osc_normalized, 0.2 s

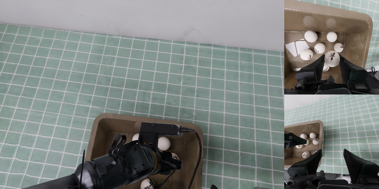R 159 -207 135, 58 15 -80, 0 -98 -19, 63. L 217 -34 86, 16 -24 -96, 0 -97 24, 39. Camera 131 -9 753, 37 6 -93, 13 -99 -1

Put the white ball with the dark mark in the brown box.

[0.015, 0.000, 0.003, 0.000, 0.000, 0.000, -0.27, -0.082, -0.048, -0.132, 0.000, 0.000, 0.000, 0.32]
